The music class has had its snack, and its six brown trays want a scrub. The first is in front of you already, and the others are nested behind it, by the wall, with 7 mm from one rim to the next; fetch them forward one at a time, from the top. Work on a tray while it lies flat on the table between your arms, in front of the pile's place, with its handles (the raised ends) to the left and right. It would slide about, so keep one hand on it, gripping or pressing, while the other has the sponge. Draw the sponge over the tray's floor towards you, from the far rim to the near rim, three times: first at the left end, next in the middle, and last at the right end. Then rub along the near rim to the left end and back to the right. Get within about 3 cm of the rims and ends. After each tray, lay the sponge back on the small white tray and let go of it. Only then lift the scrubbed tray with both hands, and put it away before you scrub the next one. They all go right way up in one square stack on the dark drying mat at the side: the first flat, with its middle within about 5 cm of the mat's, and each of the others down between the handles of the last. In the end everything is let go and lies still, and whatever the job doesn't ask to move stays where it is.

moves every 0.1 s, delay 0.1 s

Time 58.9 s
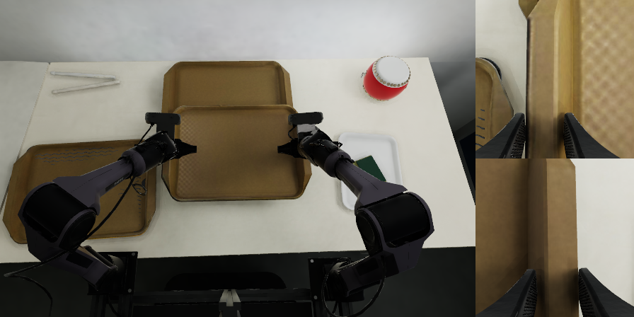C569 R553710340510590542599488503030 L451711336488590541599512502030

R507508455 L503508454
R507508455497501499490 L503507454
R507509454497501499490 L502507454
R507509454 L502506454
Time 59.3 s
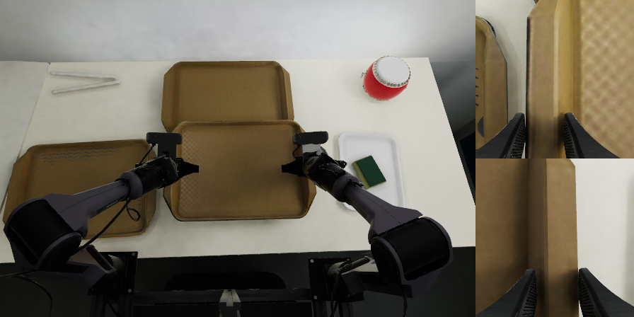C569 R555710326510590542599488503030 L453711322488591541599512503030

R507510454 L502507454
R508510454 L502508455
R506521467 L500519468
R504529480 L498528481
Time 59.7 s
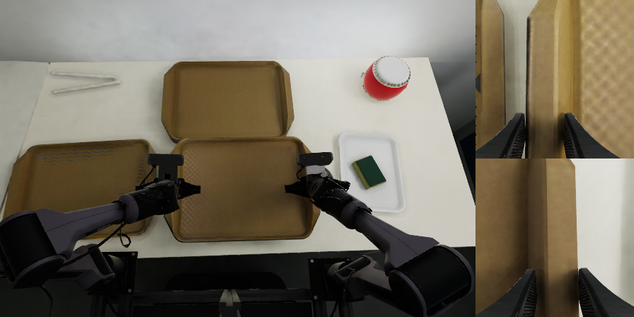C569 R556712313510590542599488503030 L454713309488591541599512503030

R503528490 L497528491
R503527494497501498490 L496528495
R502525496497501498490 L496525497
R502523496497501499490 L496523498
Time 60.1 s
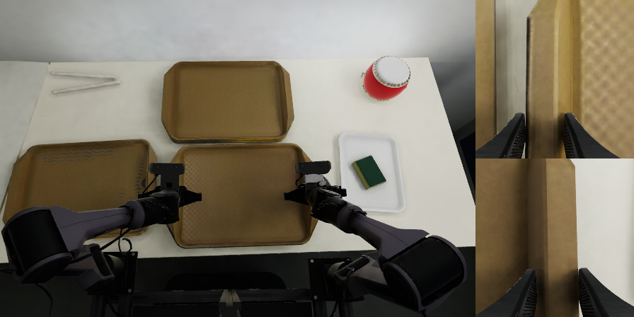C569 R556719313509590543599488503030 L454719308487590541599512504030

R502521496497501499490 L496521499
R502519496497501499490 L496519498
R502517495497501499490 L496517498
R502516494497501499490 L496516497
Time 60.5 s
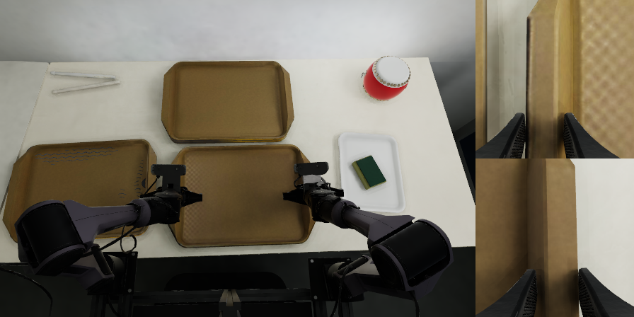C569 R556723314509590543599488503030 L455723309487590542599512504030

R502516494497501499490 L495516497
R501516493497501499490 L495516495
R501513493497501499533 L495514495498501502533
R501511492497501499533 L496511495498501502533
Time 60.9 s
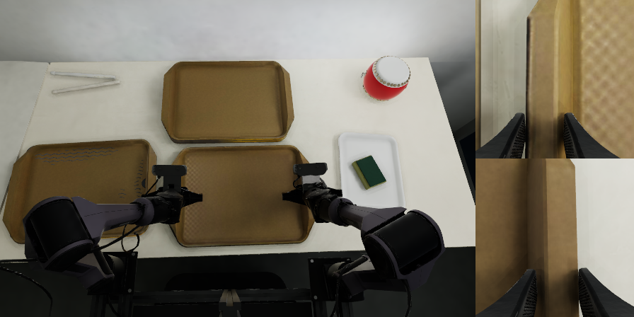C569 R556725314509590543599488503035 L454726309487590542599512503035

R501509492497501499526 L496509495498501501527
R503509491497502498507 L494509493497499501507
R504509491497502498500 L494510493497499502500
R505509491497502498500 L493510493497499502500
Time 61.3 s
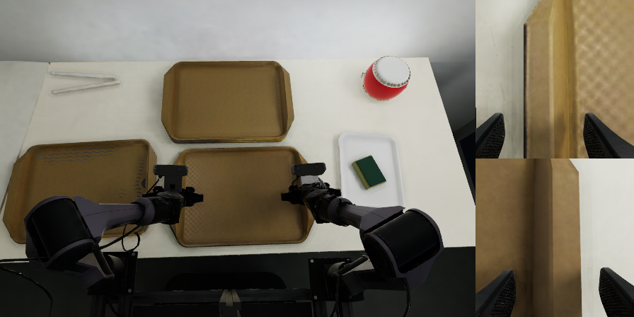C569 R555726314508590543599489505062 L455726309489590542599512501062

R506507493497502498500 L494508493497499502500
R505504495498502498500 L496505495
R503502497 L498503497
R503501498 L498502498
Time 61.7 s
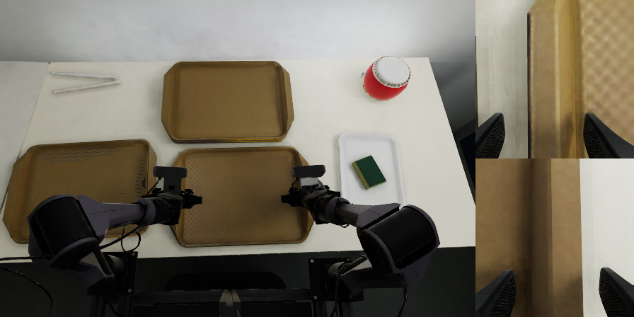C569 R556727312509591541599488503062 L454728308487590541599514501062

R502501499
hold
hold
hold
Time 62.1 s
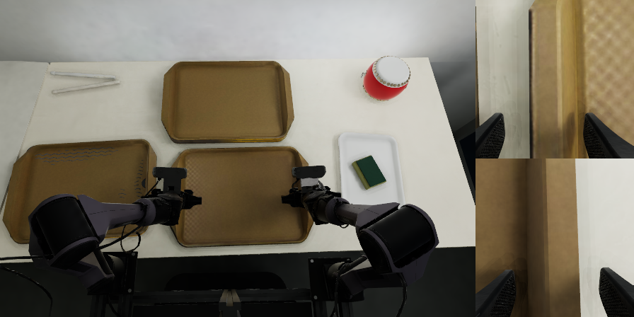C569 R556728312510591540599487503062 L454728308487591540599514501062

hold
R500487501 L502495500
R500486501 L502494500
R499474502 L503490501
R510472507500498502500 L503486504
R521474511499495503500 L504485505
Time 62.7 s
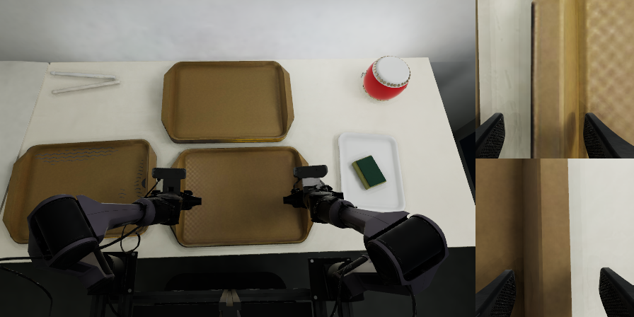C569 R558722311511592539599486504062 L453727307486591538599514503062

R531482512498493503508 L504488505501501498495
R530488514499492503508 L505491504500501496495
R519490515501493503500 L504493504500501496500
R521489518503493504505 L506494505500501495493
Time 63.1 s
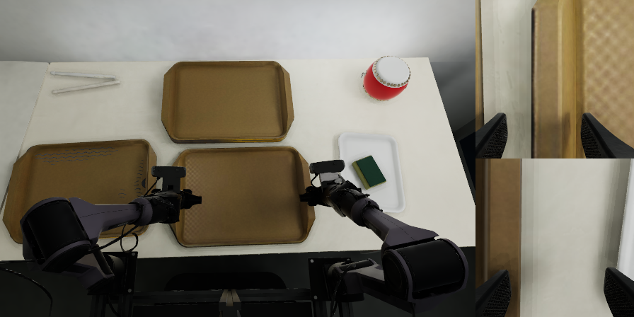C569 R569720311508595531599488510069 L454725307488592537599512503058

R528488521503493504505 L506495505499501494493
R537488522502492503507 L506495505498501493492
R540489520501491503505 L506495505498501492495
R540491517499491502507 L506495505498501492500
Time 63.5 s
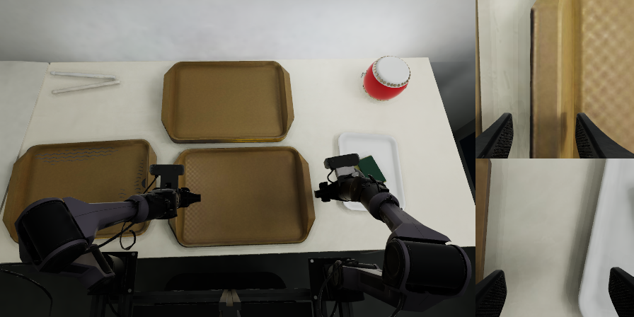C569 R579718315501595530598494517078 L454725307492594534600507503047

R541492516499491502505 L505495505498501492500
R542492516499492501507 L504495504498501492500
R543492516499492501505 L503495504498502492500
R540492515499493501506 L502496503499502493500
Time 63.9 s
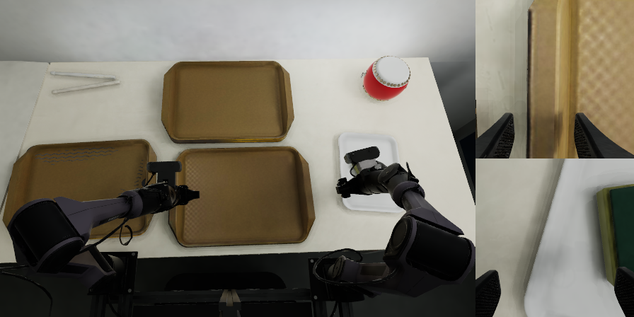C569 R593717318495596527596498527087 L455725308499595530600499504047

R536492513499494500500 L501496502499502494500
R530493510499495500500 L501496502499501495500
R521495507500497499500 L501496502500501496500
R519495506500497499505 L501496502500502497500
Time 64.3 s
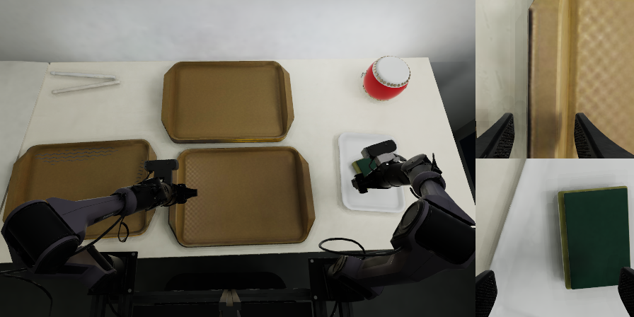C569 R601715320491597524595501531090 L454725308504596527600495504047

R518496507500497499505 L501496503501502497500
R519495507500497499500 L501496503501502497500
R517495506 L502496503501501497500
R516495505 L502496503501501497500
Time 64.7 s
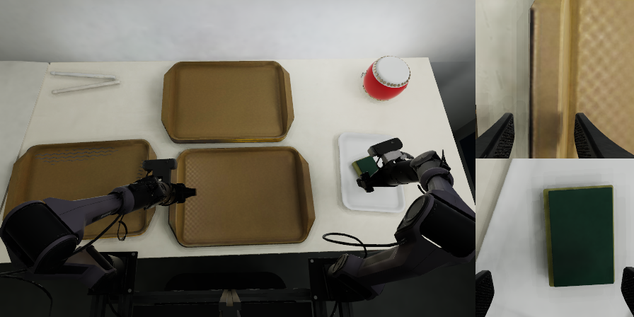C569 R605715321489597522594503534095 L454725308506596526600493504047

R515496506501498498500 L501496503501501497500
R516496506501498498500 L501496503501502497500
R515495506501498498500 L501497502
R513495505 L501497501
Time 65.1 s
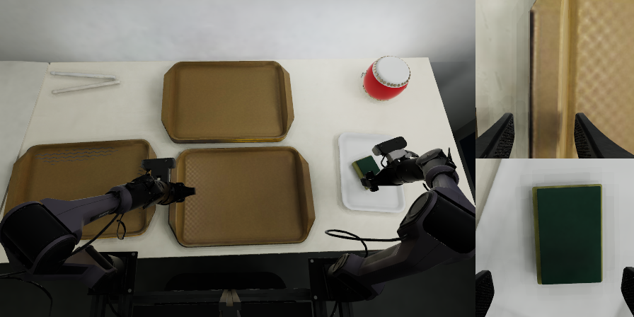C569 R608715322489597521594503535095 L454725309508596525599491504047

R510496504 L501497501
R508497503 L501498502
R507497503 L501499501
R507496504
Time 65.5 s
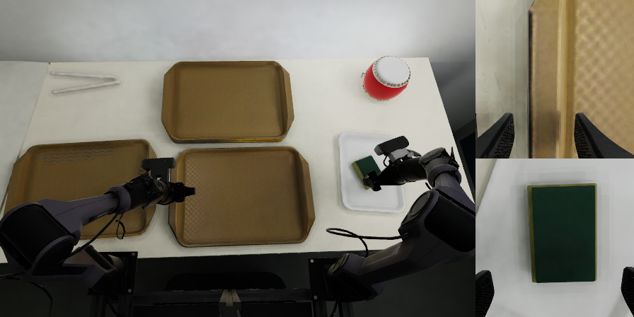C569 R609715322488597521593503536095 L454725309509596526599490503047

R507496504
R506497503
R504498502
R503499502
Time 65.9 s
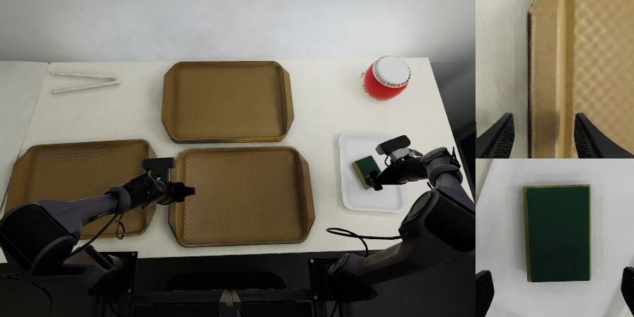C569 R610714322489597522593502536095 L454725309509596526599490503047

R502499502
hold
hold
hold
R501514500500500500489 L500505501
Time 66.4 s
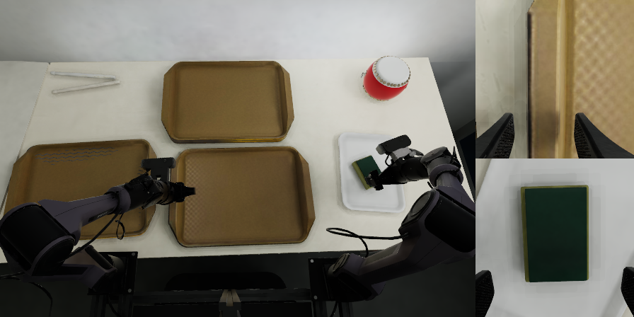C569 R610714323490597522593502536095 L454725309509596526599490503047

R502528500500500500489 L500511501
R502539500500500500494 L500510500
R499543499 L499508500
R497529499 L499505500
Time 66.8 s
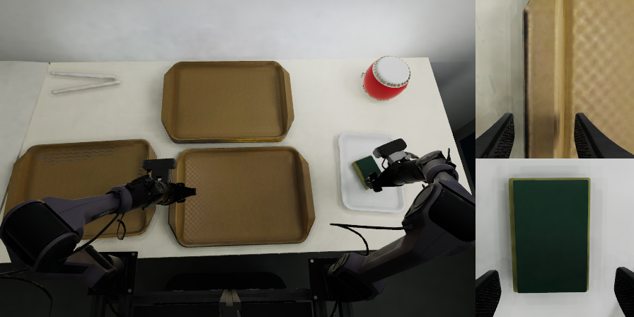C569 R611724323490597521593501538084 L455726309510596527599488503047

R497515499 L499504500
R497505499 L498503499
R497503499 L498503499
R496503498 L499503500
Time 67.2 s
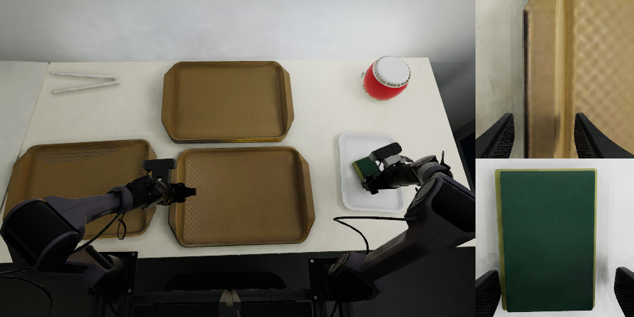C569 R612727323491597522593500538084 L454727309510596526599489503047

R496503498 L499502500
R497502498
R498501499
R499501499499500500460 L500500500500500500460
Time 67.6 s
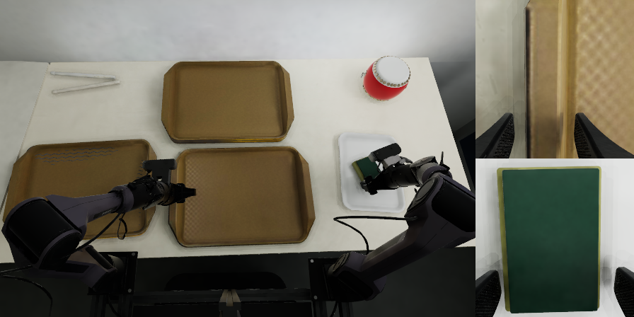C569 R611728323490597522593501536084 L454727309509596526599490503047

R499501500500500500460 L500500500500500500460
R500500499500500500460 L500500500500500500469
R500500499500500500460 L500500500500500500474
R500500500500500500460 L500500500500500500474
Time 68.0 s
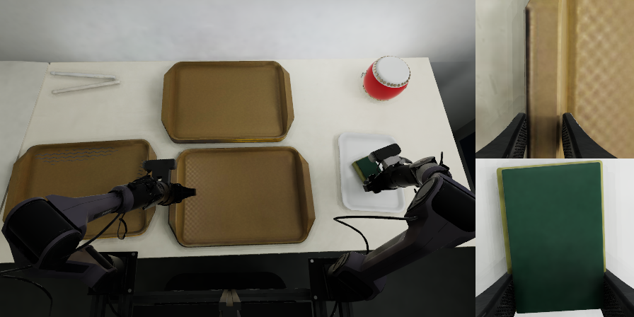C569 R611728322490597522593501536057 L454727309509596526599490503027

R500500500500500500460 L500500500500500500474
R499486500500499500490 L500501500
R498472500 L500503500
R484472501500494500490 L500503500
R471477503500490499490 L500502500
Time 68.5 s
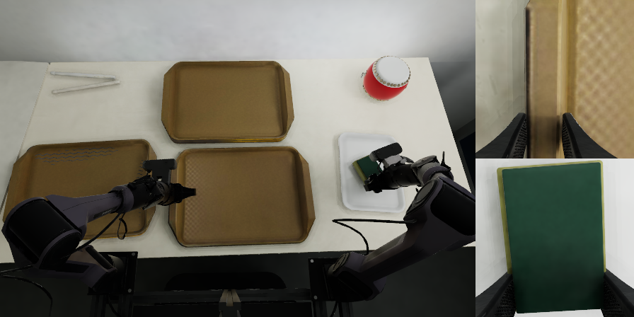C569 R610723322489597522593502537057 L454727309509596526599489503027

R462485504500488499490 L500502499
R458490502500488500490 L500502499
R457492501499488500490 L500502499
R457492501500488500490 L500502499
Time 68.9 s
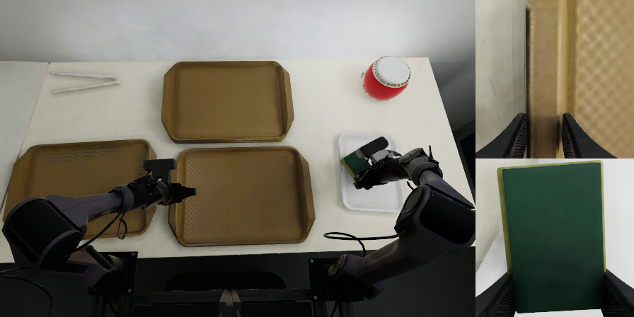C569 R596720324487597520587501550056 L454727309509596526599489503027

R457492501500489500490 L500502499
R458492501500489500490 L500502499
R458492502500489500490 L500502499
R459493502500489499490 L500502499
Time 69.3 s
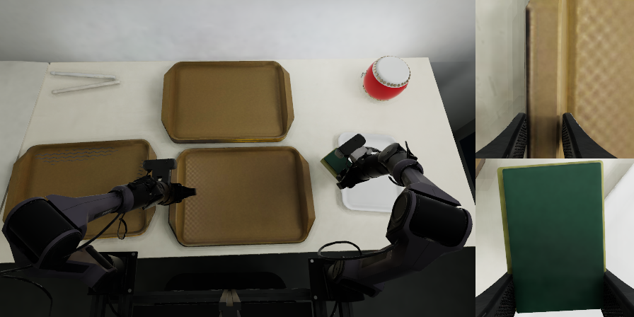C569 R582719326484597518579502561056 L454727309510596526599489503027

R458494501500488499490 L500502499
R458494501500488500490 L500502499
R459495501500489500490 L500502499
R459495502501489500490 L500502499
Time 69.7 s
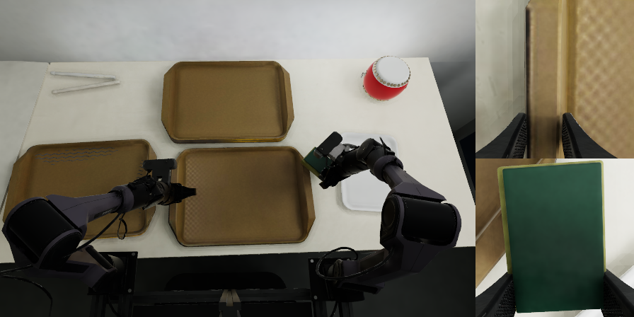C569 R567718326482597515570502571056 L454727309510596527599489503027

R458495504501489500490 L500502499
R458494506502489499490 L500502499
R459494507502489499490 L500502499
R459496506501489499490 L500502499
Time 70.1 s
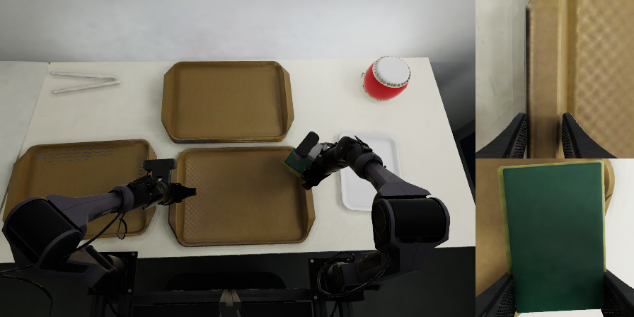C569 R553717327480597513561502580056 L454727309510596527599489503027

R459497506500489500490 L500502499
R458498506501489500490 L500502499
R458498505500488500490 L500502499
R458498504500488499490 L500502499
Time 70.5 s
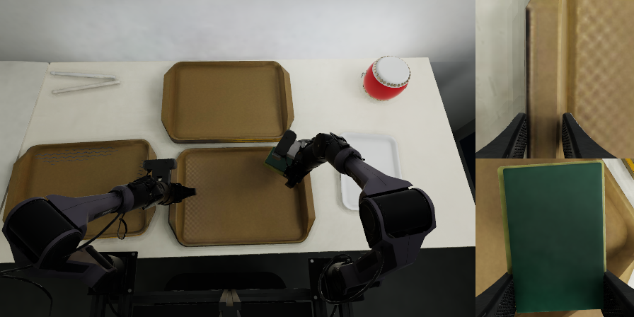C569 R539717329478597511550501587056 L454727309510596527599489503027

R458499504500488499490 L500502499
R458499504500489499490 L500502499
R458499504500489500490 L500502499
R458499504500489500490 L500502499
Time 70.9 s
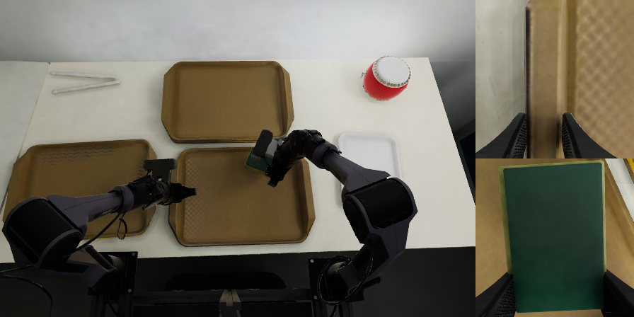C569 R525718330477597508538502593056 L454727309510596527599489503027

R458499504501488500490 L500502499
R458499504501488499490 L500502499
R458498504501488499490 L500502499
R458498504500489499490 L500502499
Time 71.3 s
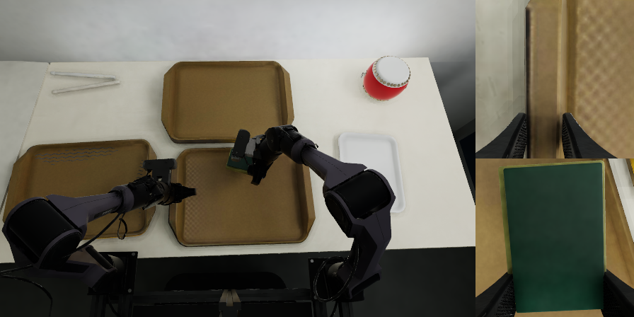C569 R510719331476597505525501597056 L454727309510596527599489503027

R458498503500489500490 L500502499
R458498503500489500490 L500502499
R458498503501488500490 L500502499
R458498503501488499490 L500502499
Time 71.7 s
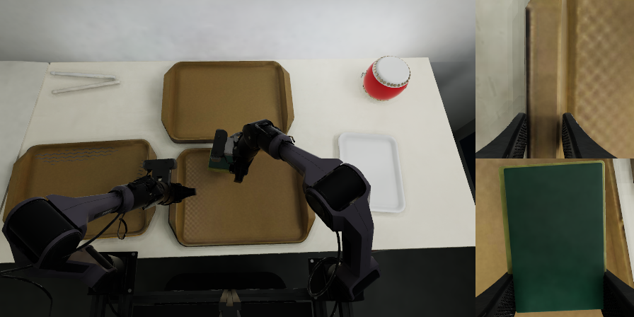C569 R496720333475597502513501599056 L454727309510596527599489503027

R472497502501492499490 L500502499
R476498502500492499490 L500502499
R477498502500492499490 L500502499
R476498503501492499490 L500502499
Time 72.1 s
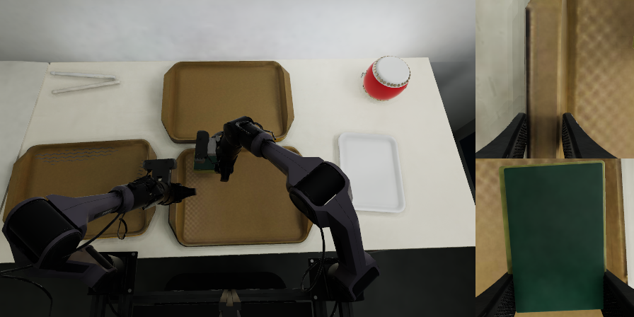C569 R486721334475597499504502600056 L454727309510596527599489503027

R483497502501494500490 L500502499
R489501501501495500490 L500502499
R494505502501497500490 L500502499
R496507503 L500502499
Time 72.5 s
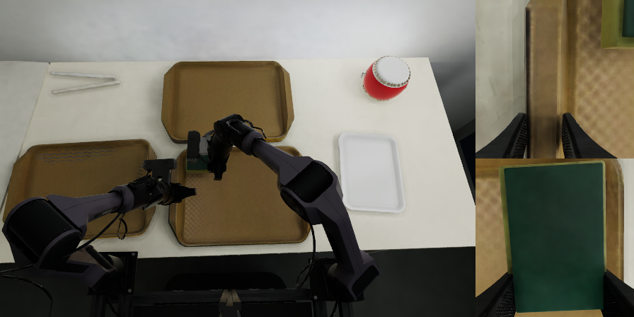C569 R482722334476597498499502600056 L454727309510596527599489503027

R496506503 L500502499
R495504504502498500490 L500502499
R493503505502498501490 L500502499
R493503505502498501490 L500502499
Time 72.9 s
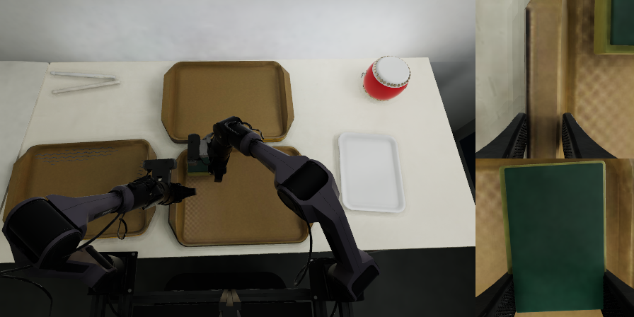C569 R482726333477597496498504600056 L454727309510596527599489503027

R494502505503498501490 L500502499
R494499505503498501490 L500502499
R494496505503499502490 L500502499
R495495504 L500502499
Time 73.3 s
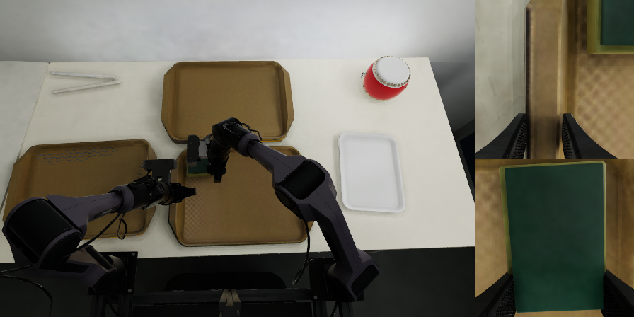C569 R482728333478597496497503600056 L454727309510596527599489503027

R496495504 L500502499
R497495503 L500502499
R497495503 L500502499
R497496502 L500502499
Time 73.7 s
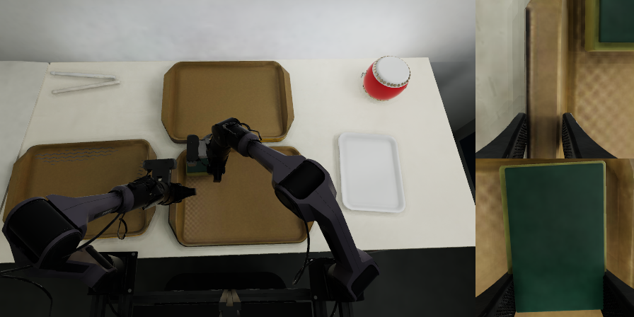C569 R482728334477597497497502600056 L454727309510596527599489503027

R498496502 L500502499
R498496502 L500502499
R498496502 L500502499
R499496502 L500502499
R499497501 L500502499
L500502499
L500502499
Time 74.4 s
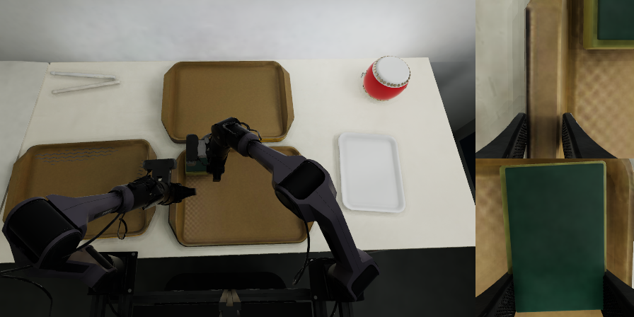C569 R481727334476597498497501600056 L454727309510596527599489503027

L500502499
L500502499
R500510502 L500502499
R500519503500502500490 L500502499
R502518488 L500502499
R505516470 L500502499
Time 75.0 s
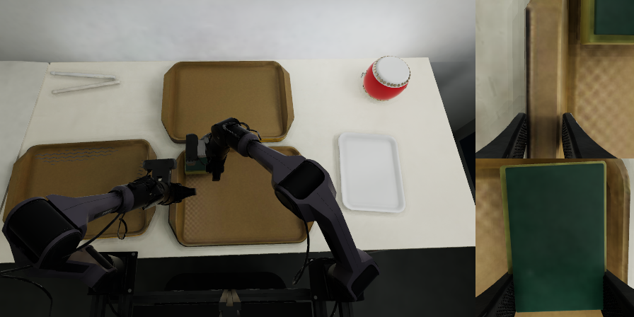C569 R480729335475597500497499600056 L454727309510596527599489503027

R506512460497501498490 L500502499
R504506455497501499490 L500502499
R505508451496501499490 L500502499
R505508454497502499490 L500502499
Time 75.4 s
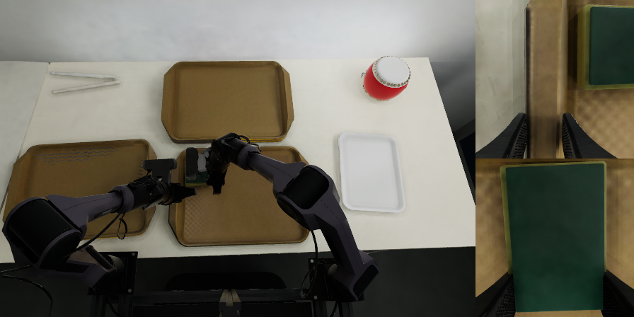C569 R481730322476597500496499600056 L454727309510596527599489503027

R506507454497502499490 L500502499
R507508453497502499490 L500502499
R507508454497502499490 L500502499
R507507454497503499490 L500502499
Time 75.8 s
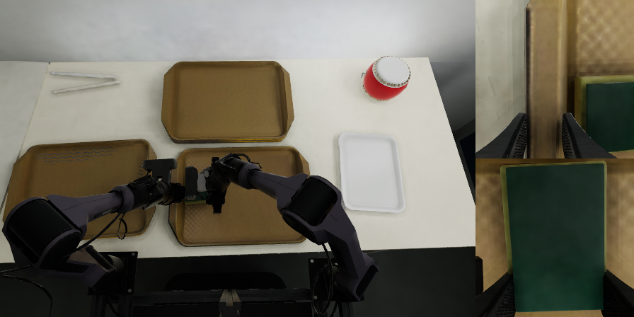C569 R481730309475597500495499600056 L454727309510596527599489503027

R508508453497503498490 L500502499
R508508455497503498490 L500502499
R508507454497502498490 L500502499
R509508453497502498490 L500502499
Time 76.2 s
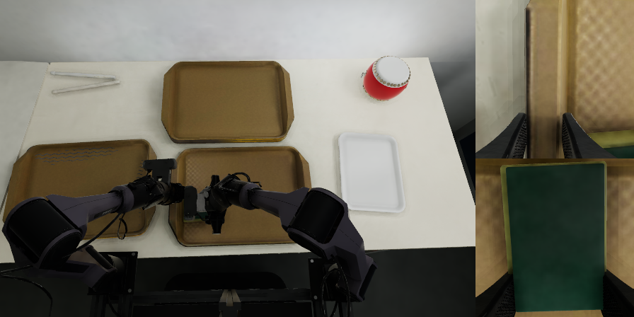C569 R481730295475597500496499600056 L454727309510596527599489503027

R510508455497502498490 L500502499
R509502470497502498490 L500502499
R509496484498502497490 L500502499
R514494506498502497490 L500502499
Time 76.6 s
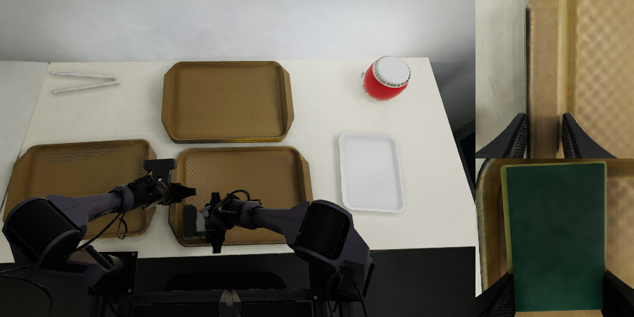C569 R481729285474597499497500600056 L454727309510596527599489503027

R521495521498501497490 L500502499
R525496529498501497490 L500502499
R526498534 L500502499
R525500534 L500502499
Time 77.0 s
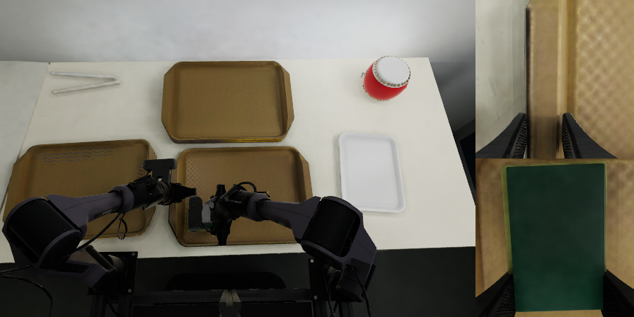C569 R487726293476597500497500600056 L454727309510596527599489503027

R522501532 L500502499
R521501533 L500502499
R522502533 L500502499
R522504531 L500502499
